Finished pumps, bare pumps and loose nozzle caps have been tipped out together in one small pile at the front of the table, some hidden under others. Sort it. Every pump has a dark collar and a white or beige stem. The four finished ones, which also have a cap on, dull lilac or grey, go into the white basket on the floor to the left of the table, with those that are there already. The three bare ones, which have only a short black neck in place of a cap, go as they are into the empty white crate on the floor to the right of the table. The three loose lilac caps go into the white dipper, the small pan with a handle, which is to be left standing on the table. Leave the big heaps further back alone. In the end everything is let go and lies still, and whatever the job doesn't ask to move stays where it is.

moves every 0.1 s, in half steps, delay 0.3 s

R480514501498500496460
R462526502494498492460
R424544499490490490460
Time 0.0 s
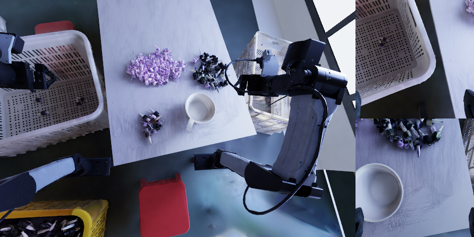C573 R580614316499590544600499503098 L402612310498588547600501503098

R406550496491488488468
R388558493489482487477
R382562495487480487493
R376566496484478489500
R374574498482478489500
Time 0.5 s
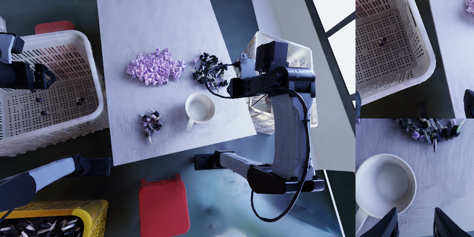C573 R566622315499593537599495515031 L402612310498588547600501503098

R372578496480476489500
R372576492480474491500
R372576492480474491500
R370572492480472493500
R366568494480470495500
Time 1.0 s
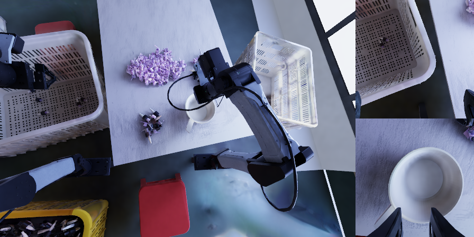C573 R538637313499597524592491539027 L402612310498588547600501503098

R364564492480468497500
R370562490480470499500
R378562487480470499500
R401554486482474499500
R417546486484476499500
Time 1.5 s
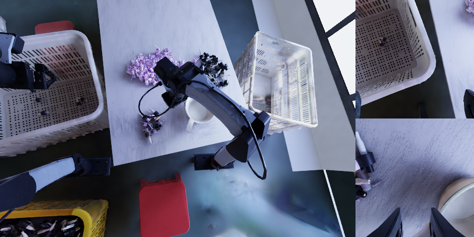C573 R511654312502599510580493560027 L402612310498588547600501503098

R434534489488482499500
R444528492490486498500
R468518489492490498500
R487510485492494496500
R501504484492496496500
